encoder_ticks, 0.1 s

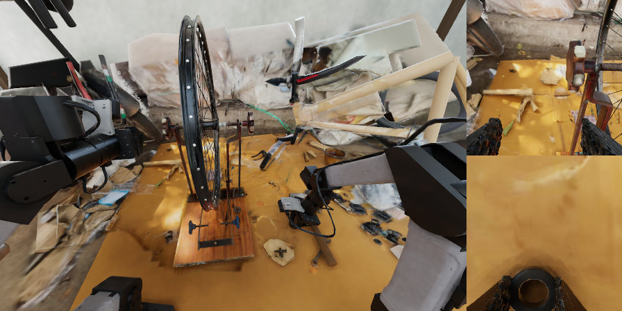R joints 10 102 58 -41 -21 -83, 297 -176 21, 1 36 -93, 100 6 3, 32. L joints 1 41 63 -33 -8 -2, 262 317 401, 97 15 -19, 16 -99 0, 57. Camera -85 6 556, 85 9 -52, 8 -100 -4
2166,3214,2709,1584,1814,1105,32,2055,2514,2766,1673,1954,2023,57

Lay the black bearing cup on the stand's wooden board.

2164,3203,2709,1572,1814,1103,26,2055,2514,2766,1673,1954,2023,56
